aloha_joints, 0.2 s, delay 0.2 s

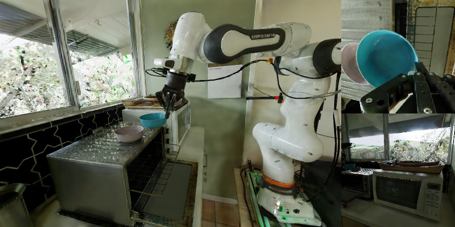R joints 32 -27 -3 -121 -10 111 -66, 442 197 352, 30 2 -96, -95 -11 -30, 3. Camera 240 662 476, 37 -90 -22, -93 -37 -4
[0.563, -0.477, -0.058, -2.120, -0.176, 1.940, -1.145, 0.03]

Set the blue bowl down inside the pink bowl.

[0.560, -0.272, -0.067, -1.951, -0.162, 1.994, -1.162, 0.00]
